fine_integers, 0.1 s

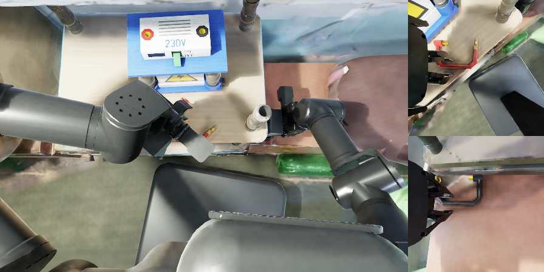R 365 -216 -299, -3 5 -100, 8 -100 -6, 32. L 297 142 21, 2 -5 -100, -78 62 -5, 33. Camera 168 55 730, 16 1 -99, 5 -100 0
36467,-21640,-29860,-30844,-1260,473,3176,29653,14191,2145,-13588,28286,-818,3290

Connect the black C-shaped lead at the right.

36480,-21519,-30356,-30840,-1276,481,3198,29635,14171,1551,-13574,28311,-851,3239
